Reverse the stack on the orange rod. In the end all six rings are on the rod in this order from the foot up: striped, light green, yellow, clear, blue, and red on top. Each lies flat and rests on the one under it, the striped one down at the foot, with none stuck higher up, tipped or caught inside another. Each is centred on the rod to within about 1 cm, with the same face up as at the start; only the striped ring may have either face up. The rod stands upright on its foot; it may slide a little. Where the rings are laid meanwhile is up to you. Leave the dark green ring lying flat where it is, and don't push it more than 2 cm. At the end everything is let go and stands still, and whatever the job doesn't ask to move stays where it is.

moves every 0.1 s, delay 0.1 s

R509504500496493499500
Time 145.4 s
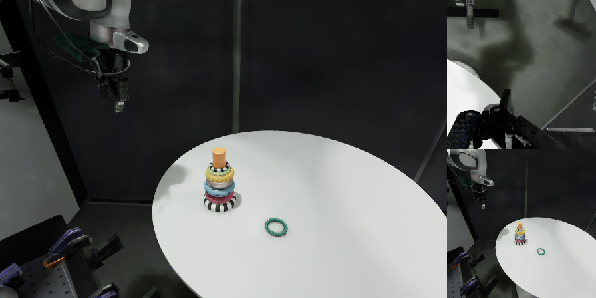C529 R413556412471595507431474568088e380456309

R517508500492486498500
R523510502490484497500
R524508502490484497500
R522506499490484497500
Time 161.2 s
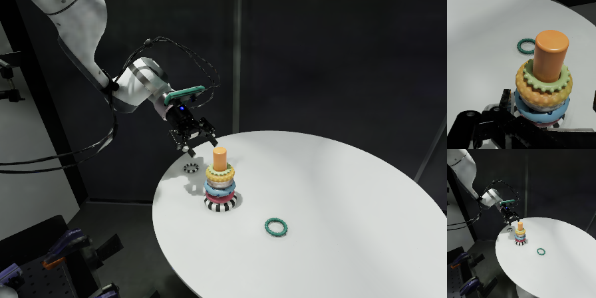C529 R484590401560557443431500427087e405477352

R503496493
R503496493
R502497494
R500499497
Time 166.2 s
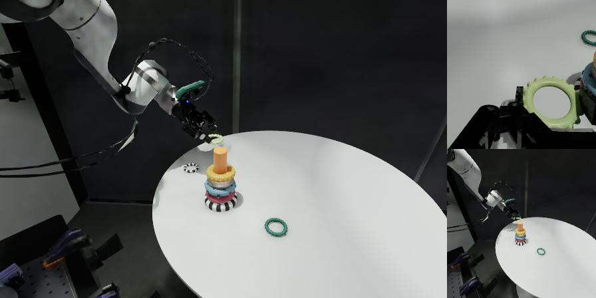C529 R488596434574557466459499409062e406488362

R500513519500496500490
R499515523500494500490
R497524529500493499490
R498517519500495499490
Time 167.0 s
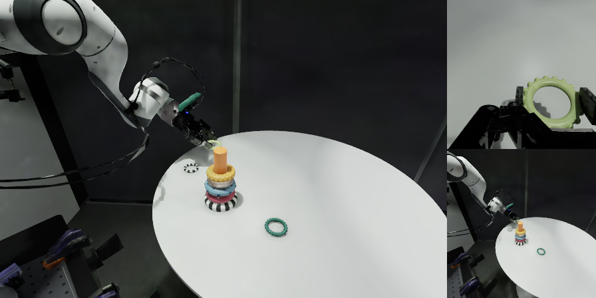C529 R485611452579557479475499403062e407501371

R500514517500496500490
R500514516500496500490
R499520518500495500490
R499517514500496499490
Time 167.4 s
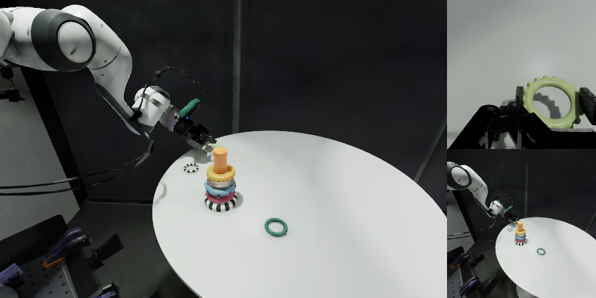C529 R484618459580557483480499402062e407509374

R500506509
R502506504
R501509502
R500512502
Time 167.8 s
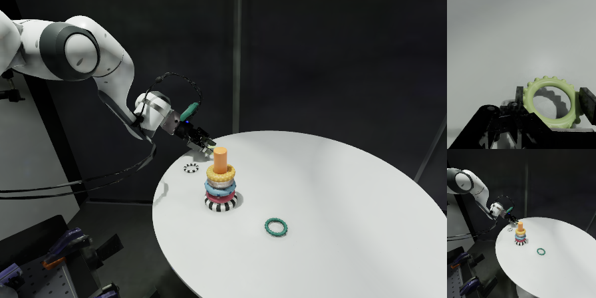C529 R484623461581557485482499402062e407514376

R501508503
R501505503
R501506502
R500507502
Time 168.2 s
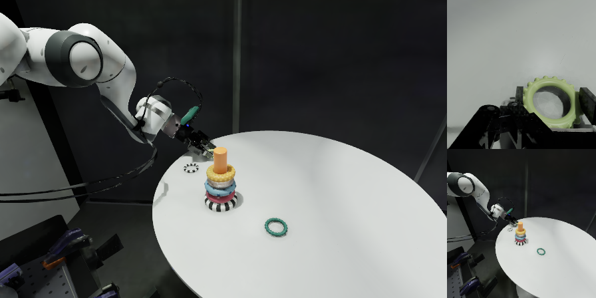C529 R484625461581557485482499402062e407516377

R500505502
R501502502
R501500501
R501500501500500500525
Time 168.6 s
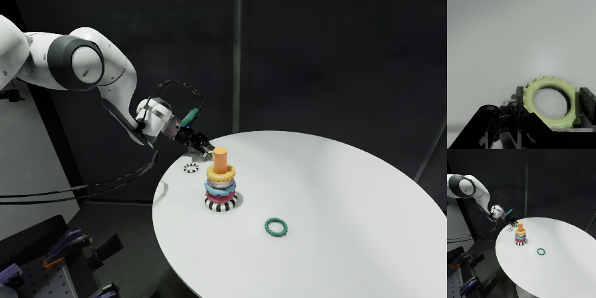C529 R484626462581557485482500402062e407518377

R500501500500500500525
R500500500500500500525
R500500500500500500519
R500500500500500500509
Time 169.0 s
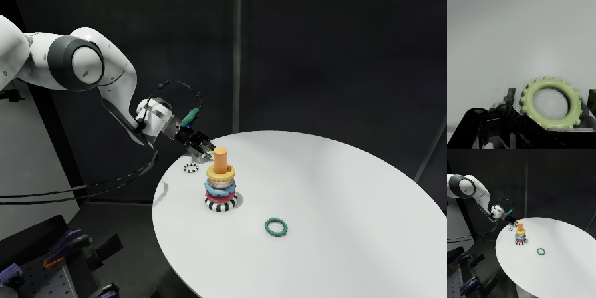C529 R484626462581557485482500402087e407518377

hold
hold
R496484499
R492467498
R492459479500506501500
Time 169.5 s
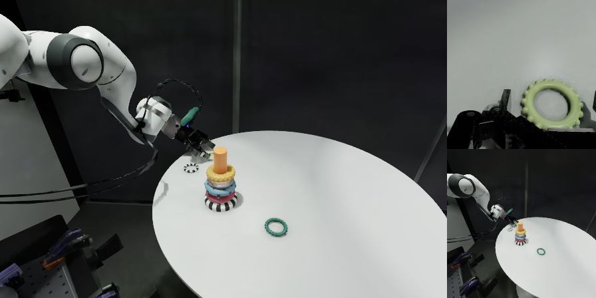C529 R483620463581557486483500401087e406513376

R494465460500511502500
R499481455500511502500
R500486462501509502500
R500489465501509502500
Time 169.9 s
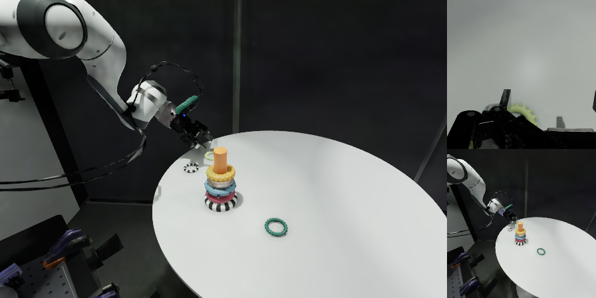C529 R483610447577559474468500405087e405500371

R498491476500506501500
R499491476500506501500
R499491470500508501500
R500487463500510502500
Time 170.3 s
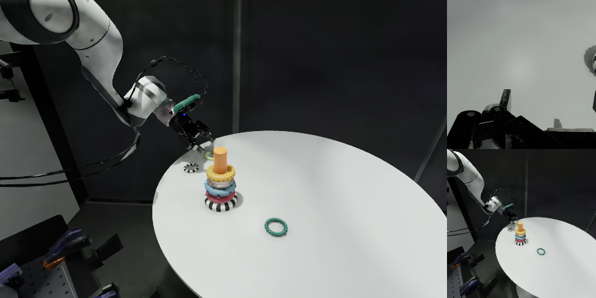C529 R483606436573560466458500409087e406493367

R500490476501506501500
R499492477501505501500
R499493471500507501500
R501487462500509502500
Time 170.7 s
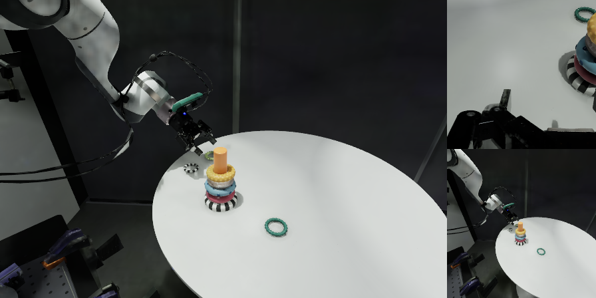C529 R483602424568561460449500414087e406487362

R500490477501506501500
R498493478500506501500
R498494474500507501500
R501490469500507501500
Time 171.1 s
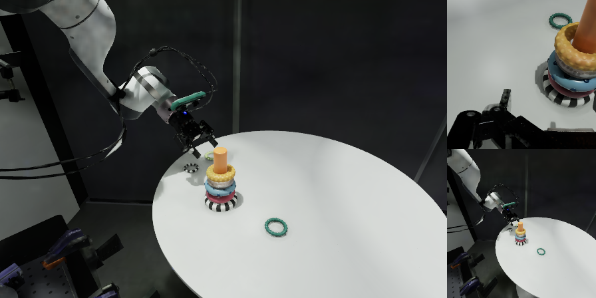C529 R484598414563562453440500420087e406482357

R500491476501505501500
R498496482501504501500
R498497486500504501500
R500495487500503501500
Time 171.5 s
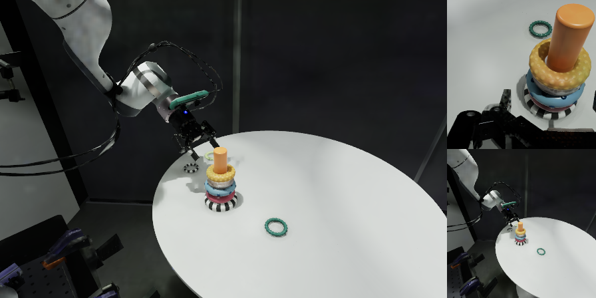C529 R485596405559563449435500424087e406479353

R500496489500502501500
R499497491500502500500
R499498491
R499498492500502501500
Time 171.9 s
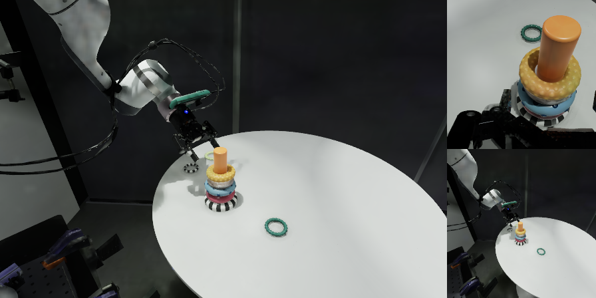C529 R485594402557564448432500426087e406477351

R499497491
R499497493500502501500
R498499496
R498500498
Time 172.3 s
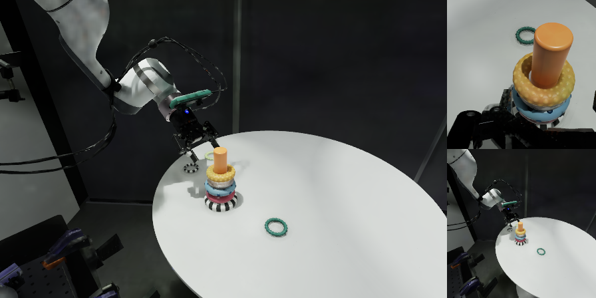C529 R485594400555564447431499428087e406476350

hold
hold
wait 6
R507507494
R513513489
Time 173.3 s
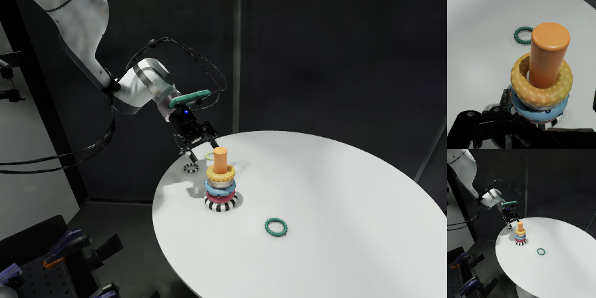C529 R485594399555564446430499428087e406476350

R514514490
R511512493
R507507496
R508508495
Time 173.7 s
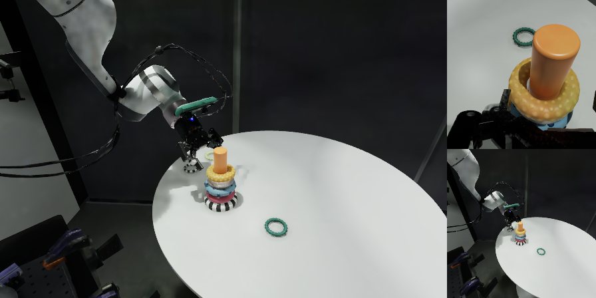C529 R490599394555564446430499428087e409478350

R508508496
R506507497
R505505498
R505505497
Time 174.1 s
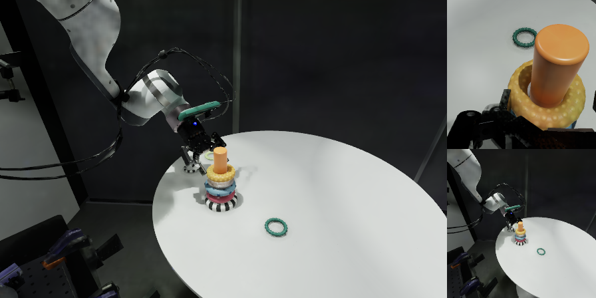C529 R492601393555564446430499428087e410478351

R506505497
R505506497
R503504499
R502502500
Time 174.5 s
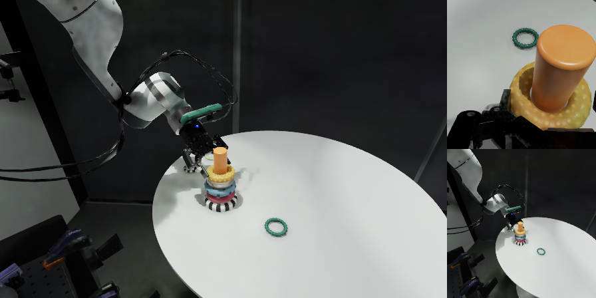C529 R493603392555564446430499428087e410479351

R501501501500499499460
R501501501500499499460
R501501500500500500460
R500501500500500500460
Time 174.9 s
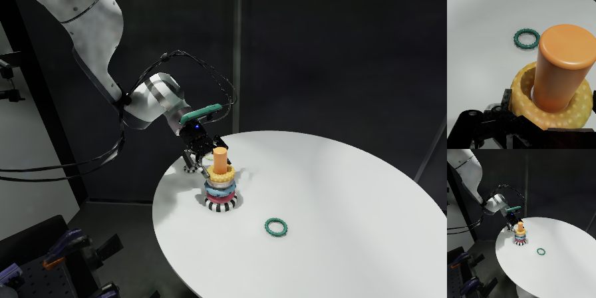C529 R493602392555564447431500428085e410479351

R500501500500500500460
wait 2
R500487500
R501473500
R501455500
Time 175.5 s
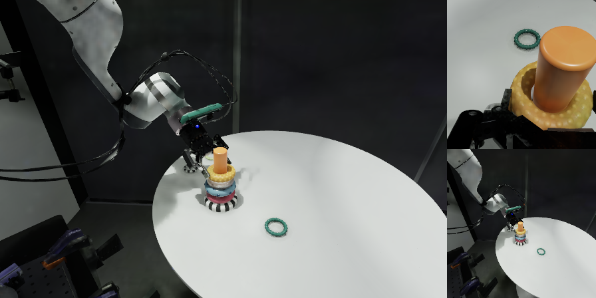C529 R494599392556564447431500428085e409477349

R499449499
R498452499
R498454499
R501464510500498501490
